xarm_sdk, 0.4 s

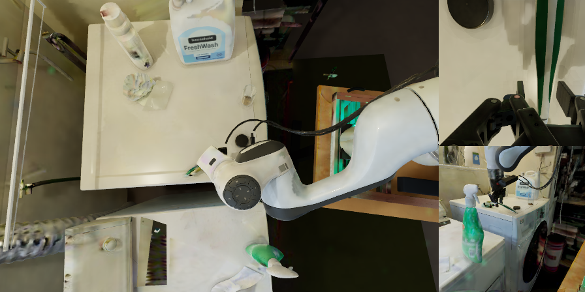R 598 201 119, 12 -20 -97, -19 96 -22, 42. Camera 598 254 836, 2 -17 -99, -99 -13 0
arm.set_servo_cartesian([598.0, 200.7, 118.8, -167.3, 4.2, -167.5])
arm.set_gripper_position(407)

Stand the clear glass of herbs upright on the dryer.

arm.set_servo_cartesian([581.7, 172.3, 185.7, -169.4, 6.5, -169.4])
arm.set_gripper_position(659)
